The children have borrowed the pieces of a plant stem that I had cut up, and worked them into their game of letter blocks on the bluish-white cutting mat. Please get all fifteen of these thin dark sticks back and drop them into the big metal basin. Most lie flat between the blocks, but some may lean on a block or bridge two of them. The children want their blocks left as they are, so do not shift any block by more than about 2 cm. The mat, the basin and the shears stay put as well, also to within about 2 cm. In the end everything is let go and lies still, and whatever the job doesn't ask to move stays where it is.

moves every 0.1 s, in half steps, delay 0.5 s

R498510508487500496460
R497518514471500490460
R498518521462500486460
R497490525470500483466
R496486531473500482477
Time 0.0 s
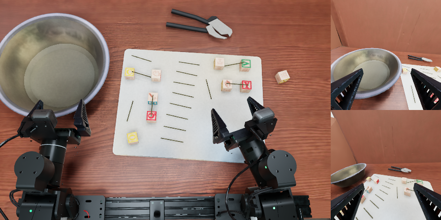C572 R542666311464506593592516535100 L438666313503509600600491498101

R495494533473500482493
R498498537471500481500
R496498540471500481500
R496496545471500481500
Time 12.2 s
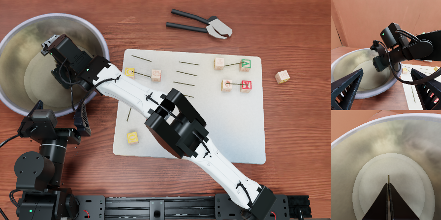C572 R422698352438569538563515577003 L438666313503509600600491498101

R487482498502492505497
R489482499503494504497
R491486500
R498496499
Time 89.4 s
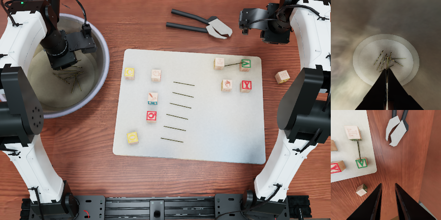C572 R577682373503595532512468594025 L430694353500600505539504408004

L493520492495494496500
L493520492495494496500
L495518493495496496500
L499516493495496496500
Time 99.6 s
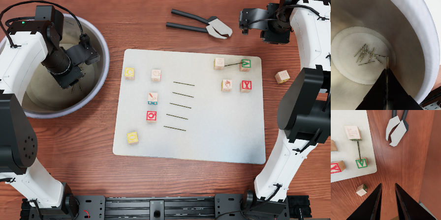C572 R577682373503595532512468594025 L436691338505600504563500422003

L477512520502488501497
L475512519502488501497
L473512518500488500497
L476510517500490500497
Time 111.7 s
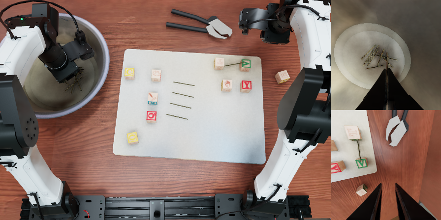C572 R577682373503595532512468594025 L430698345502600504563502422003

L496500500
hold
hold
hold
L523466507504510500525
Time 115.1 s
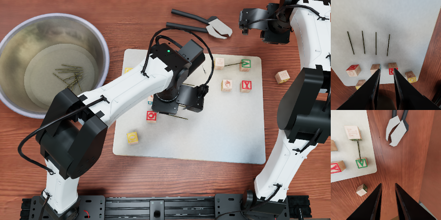C572 R577682373503595532512468594025 L504695319498600499484499401027

L503536488
L505528489
L506522492
L507522490
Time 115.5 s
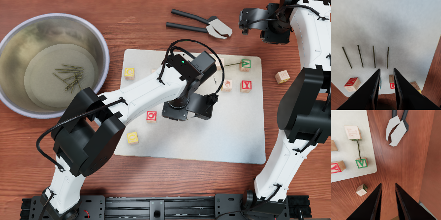C572 R577682373503595532512468594025 L510702318499600500479500402027

L505520489
L506520492
L510518494
L510512494
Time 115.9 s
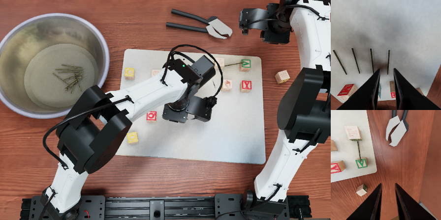C572 R577682373503595532512468594025 L510707318499600500479500402027

L508506493
L510500494
L510500494
L510500494
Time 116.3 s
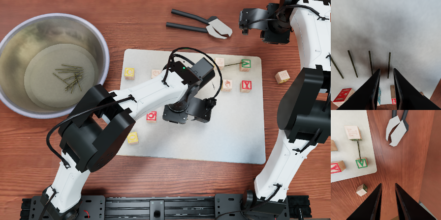C572 R577682373503595532512468594025 L510710318498600500479499402027

L510500494
L508500493
L507500495
L504500497
hold
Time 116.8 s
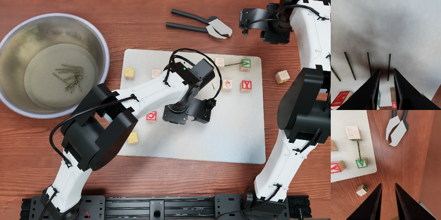C572 R577682373503595532512468594025 L510712318498600499479499402027

hold
hold
L500498500500500500473
L500496500500500500473
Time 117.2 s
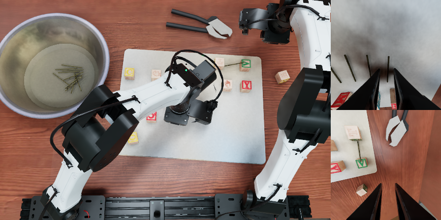C572 R577682373503595532512468594025 L511712317498600499478499403027

L500496500500500500493
L500494500
L509476509504500495500
L521456517509500491500
L519416516509500491497
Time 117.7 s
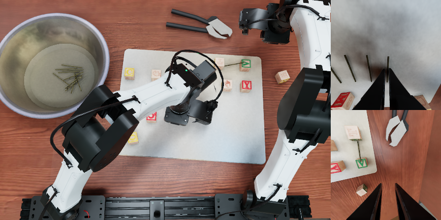C572 R577682373503595532512468594025 L511712317498600500478499403005

L519378516509500491497
L496368522509494491497
L474372530511488487497
L449394531509482491498
L431412535507478495497
L423426534507476495497
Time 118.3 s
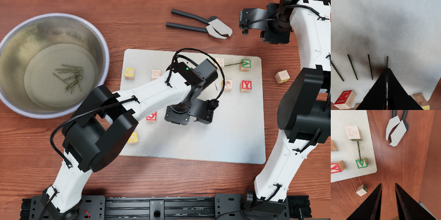C572 R577682373503595532512468594025 L511708317497600499477498403003

L418436531506476496497
L413442524505476498497
L409448522503476499497
L408452524504476497497
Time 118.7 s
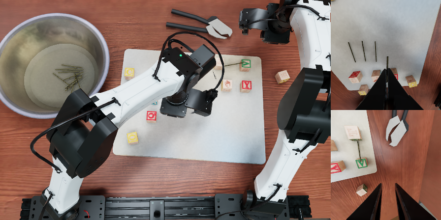C572 R577682373503595532512468594025 L507694319498600500482499402003

L408454524505476498497
L408456524505476498497
L409456522505478498498
L411458523506478496497
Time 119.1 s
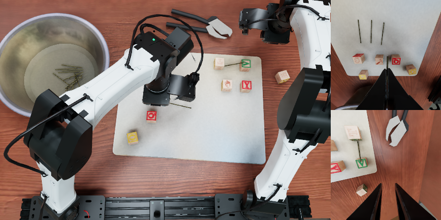C572 R577682373503595532512468594025 L497688323499600501492501400003

L409462522506478496497
L408466519504478495497
L409468518504478497497
L409474518504478495497
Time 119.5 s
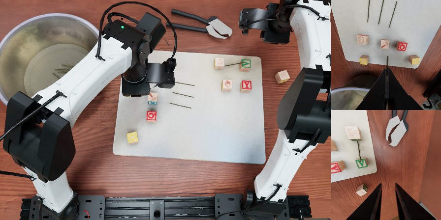C572 R577682373503595532512468594025 L482683328499600502508502400003

L412478519504478495497
L412480519505478494497
L420492518504478495497
L422504522504478495497
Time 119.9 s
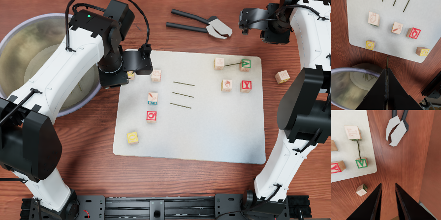C572 R577682373503595532512468594025 L467680334500600503522503402003

L427516522503478495497
L430536519499478497497
L438554517496478498497
L447558512495480497497
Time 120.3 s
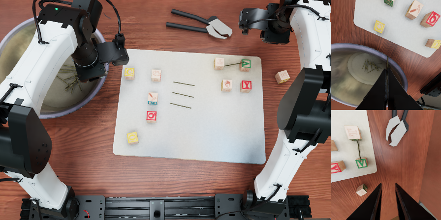C572 R577682373503595532512468594025 L453680338499600503535503406003

L460540505496486498497
L467532504496486498497
L471530506498488499497
L471532506498486499497
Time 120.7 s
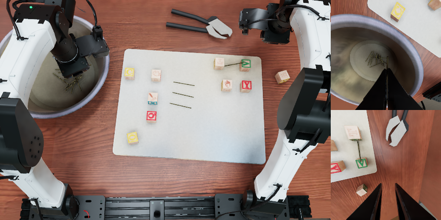C572 R577682373503595532512468594025 L442681342499600507545506411003

L471530499496486500497
L474522498497488501497
L476518499497488501497
L476516499497490501497
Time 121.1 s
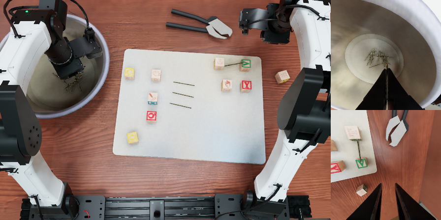C572 R577682373503595532512468594025 L435690345499600505551505414003

L476518499497490501497
L477516502499490502497
L478514500499490502497
L481510497497490501497
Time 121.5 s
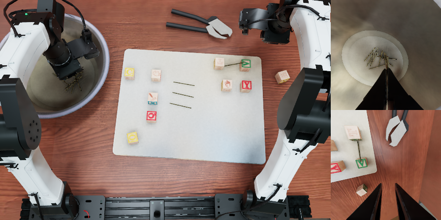C572 R577682373503595532512468594025 L433694346499600505555505416003

L483508494497492501497
L485504495500492500497
L487502496500494500497
L487500496500494500497
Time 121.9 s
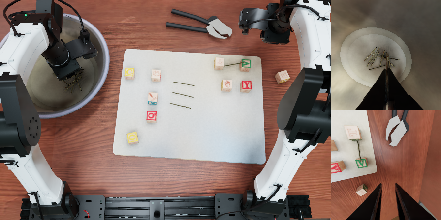C572 R577682373503595532512468594025 L431697347498600505556505417003

L487498496500494500497
L488498497
L495498497
hold
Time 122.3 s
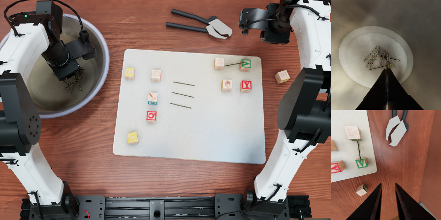C572 R577682373503595532512468594025 L430698347498600504557505418003

hold
hold
L499496502
L499496502
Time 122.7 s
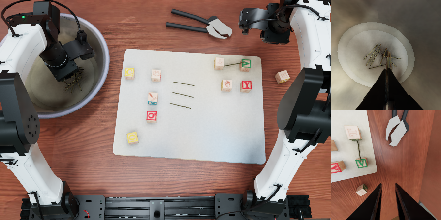C572 R577682373503595532512468594025 L429698346498600504559504419003

L499496502
L499496502
L499496502
L499496502
hold
L522464509505508498525
L543434517508516497525
L573400511507526495515
L598378510510534494500
L615386496505540494500
L620402487502540492500
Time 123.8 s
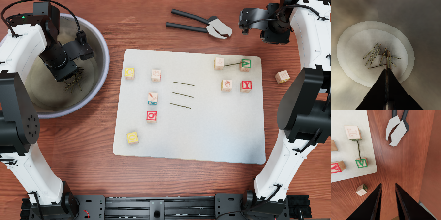C572 R577682373503595532512468594025 L429698346498600503559504420007

L613436482499536493500
L605458482499532493500
L597472479499530493500
L597486479501528494500
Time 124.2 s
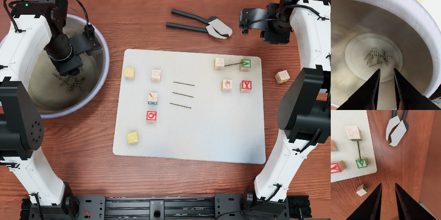C572 R577682373503595532512468594025 L438686345499600502551502414027

L598496477500528496500
L595502475498526495500
L592510476497526496500
L591520478497524496500
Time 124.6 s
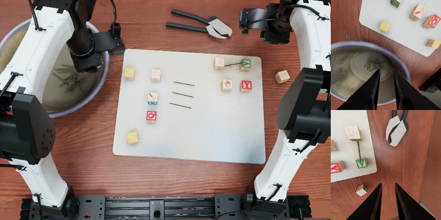C572 R577682373503595532512468594025 L454676341500600499534499406027

L595528480499524497500
L596540481496524498500
L592548476495522502500
L589550477495522502500
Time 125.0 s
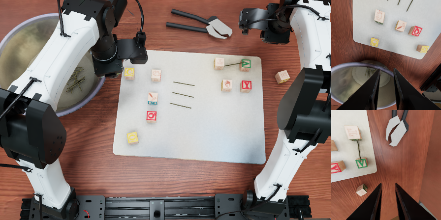C572 R577682373503595532512468594025 L468676337500600499520499402027

L587550476496522503500
L586552475496522503500
L582550478496522503500
L581554480498520504500
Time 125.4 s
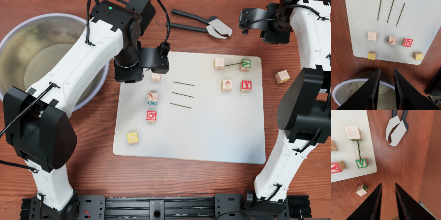C572 R577682373503595532512468594025 L482678334501600501506501400027

L581554484499520502500
L581556484502520501500
L576562486502518501500
L567564486501516503500
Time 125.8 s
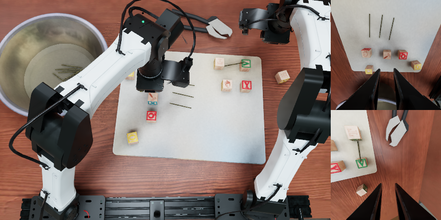C572 R577682373503595532512468594025 L494685330500600500494500400027

L547552490499512502500
L531548495499508502500
L521546502
L514552498
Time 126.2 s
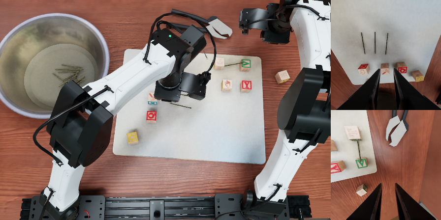C572 R577682373503595532512468594025 L506693327500600500484500401027

L509554491496504505500
L504554487495504506500
L503550486495504506500
L503548486495504506500
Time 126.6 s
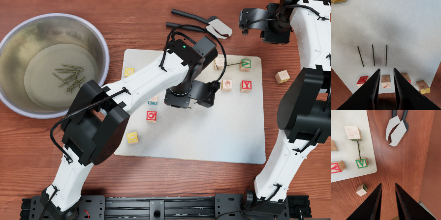C572 R577682373503595532512468594025 L512700326500600501479501402027

L503544484495504506500
L504544487493504505500
L506544487493504505500
L506540487496504505500
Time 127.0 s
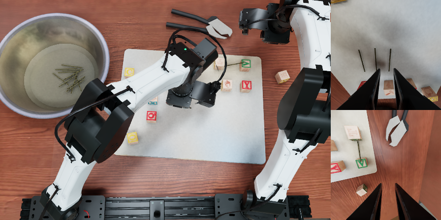C572 R577682373503595532512468594026 L513704328501600502479502402027

L508532488496504505500
L504526487496504505500
L504526487496504505500
L504526487496504505500
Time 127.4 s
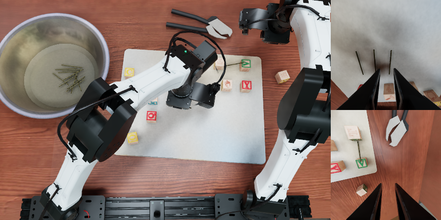C572 R577682373503595532512468594026 L513707328500600502479502402027

L504526487496504505500
L504522487496504505500
L504512493
L502504496
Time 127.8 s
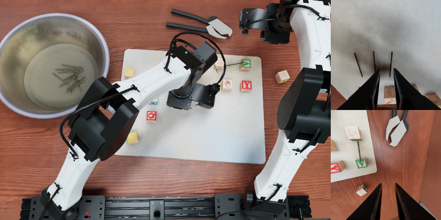C572 R577682373503595532512468594026 L513708328500600502479502402027

hold
hold
hold
L500496500500500500473
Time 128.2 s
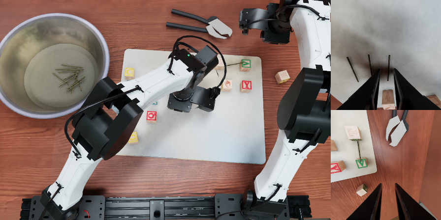C572 R577682373503595532512468594026 L514711326498600500478500403027

L499496502500500500473
L499496502500500500493
L499496502
L510474512504500495500
L522454520509500491500
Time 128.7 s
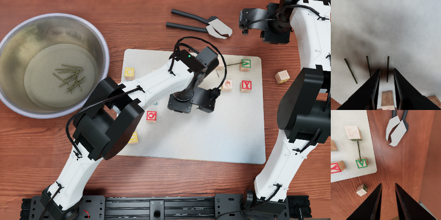C572 R577682373503595532512468594026 L514712326498600500477499403017

L522416520509500491497
L515384514506500492497
L491382513506496492497
L472390520509490491497
L448406519508486493497
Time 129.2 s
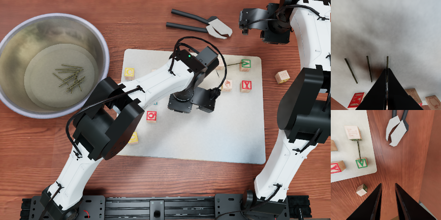C572 R577682373503595532512468594026 L514711327499600500477500403003

L431418526507482495497
L417428524504480497497
L408442515502478501497
L409450513502478501497
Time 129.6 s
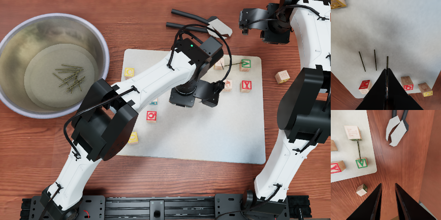C572 R577682373503595532512468594026 L515702327498600499477499403003

L410454511502480501497
L408454515504480500497
L407456517504478500497
L405458516504478500497
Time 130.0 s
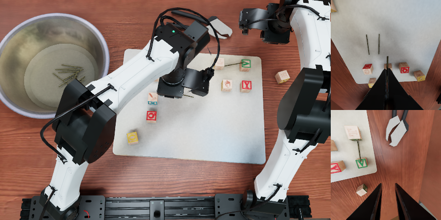C572 R577682373503595532512468594026 L505690330499600501486500401003

L405460516505478498497
L405462516505478498497
L406464514505480498497
L406468514504480497497
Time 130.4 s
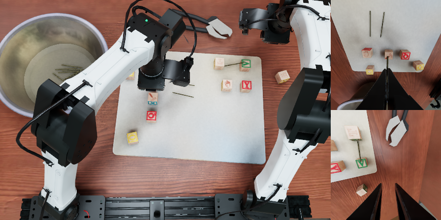C572 R577682373503595532512468594026 L491685333498600500497500400003

L405472511504478497497
L408474511504478497497
L409478509504478497497
L411484510504478497497
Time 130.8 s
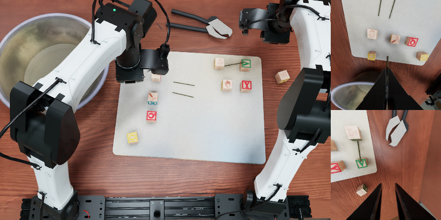C572 R577682373503595532512468594026 L477681337498600501510502401003

L413488509504480497497
L417500510504478497497
L419512511504478495497
L429516512504480495497
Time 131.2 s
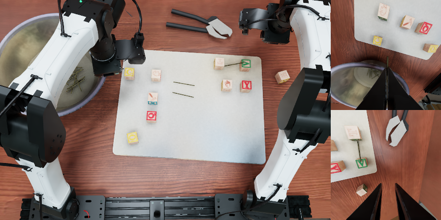C572 R577682373503595532512468594026 L463679341498600502523502403003

L436530509502480496497
L444542510501482498497
L448552506499482497497
L462542499495486497497
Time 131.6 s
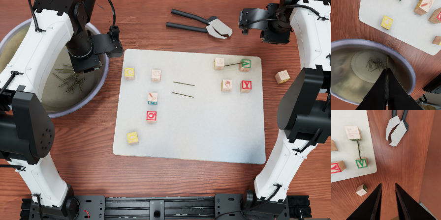C572 R577682373503595532512468594026 L450680343498600501533502406003

L469540496495488497497
L473538500496488498497
L471538499496488498497
L472538498496488498497
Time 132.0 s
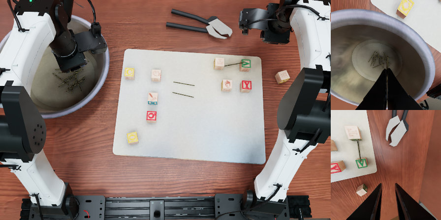C572 R577682373503595532512468594026 L438685347498600505545505411003

L477532497496488498497
L479526497496488498497
L480524495498488499497
L480524495498488499497
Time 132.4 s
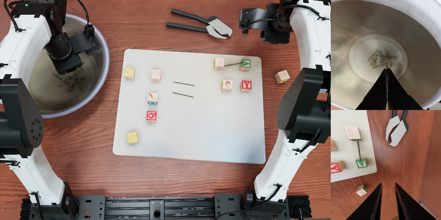C572 R577682373503595532512468594026 L434689348497600504548505413003

L480524495496490498497
L480522495496490498497
L484518497498490499497
L487514496498492499497
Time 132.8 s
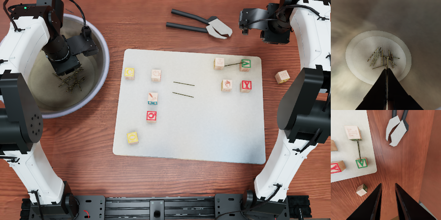C572 R577682373503595532512468594026 L431694349497600503551504414003

L490510493498494499497
L491512491498494499497
L491510491498494499497
L490508493498494499497
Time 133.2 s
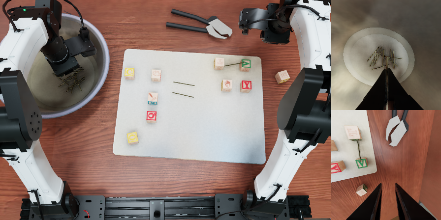C572 R577682373503595532512468594026 L430696349497600503553504416003

L491504496
L495504497
hold
hold
